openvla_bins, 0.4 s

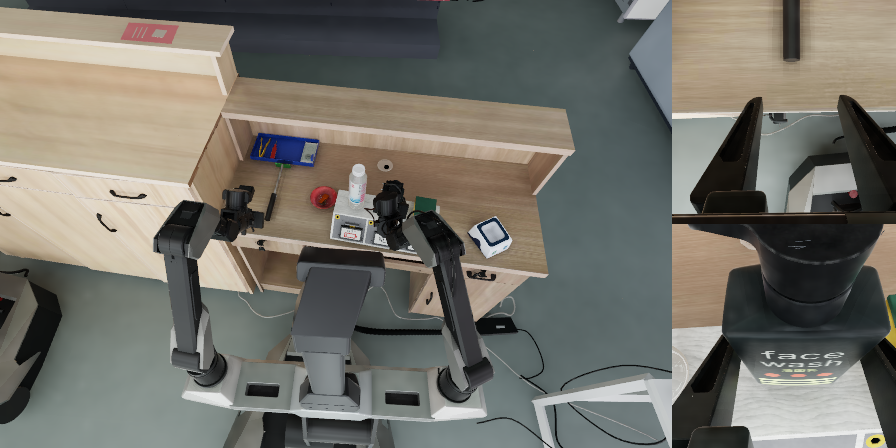R 185 -86 1158, 22 -55 81, 97 22 -12, 62. L -260 -27 1142, 11 -19 98, 99 12 -9, 44. Camera 1104, -1 -51 -86

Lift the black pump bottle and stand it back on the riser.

129 131 134 126 127 128 224 128 128 128 128 128 128 110
